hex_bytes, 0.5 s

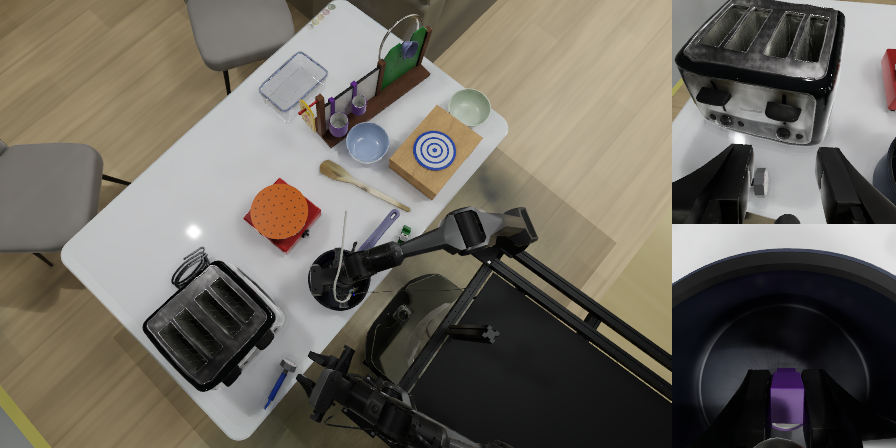R -7 1100 120, -26 97 -3, -12 0 99, 14. L -59 917 -91, -77 53 36, 47 7 88, 36. Camera 1154, 0 97 25, 100 0 0

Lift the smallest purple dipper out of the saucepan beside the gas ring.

8167FF79A804809800FFF800800800800800800965
